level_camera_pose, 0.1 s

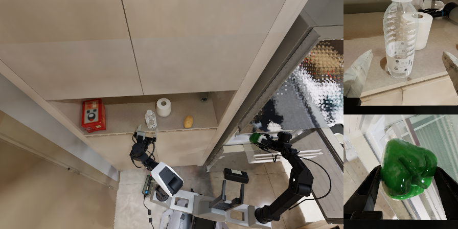R 588 1081 448, -40 66 64, 39 -50 77, 70. L -142 932 451, 22 6 97, 98 -1 -22, 100. Camera 1311, 0 86 51, 100 0 0
R647770362460566564539450577070 L465733363522506597598499478100

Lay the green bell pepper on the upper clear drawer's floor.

R646771362460567562536450578029 L462733363520505598598500480101
